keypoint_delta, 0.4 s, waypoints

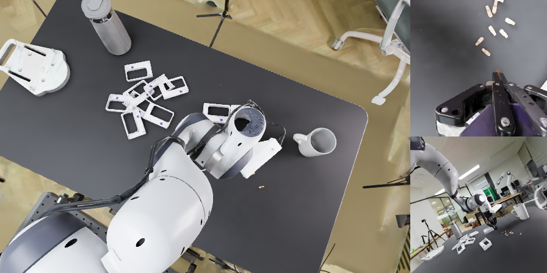R 93 915 150, -1 100 1, -78 0 -63, 4. Camera 964, 0 98 20, 100 0 0

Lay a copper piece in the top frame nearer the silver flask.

R439488594502500486501500510
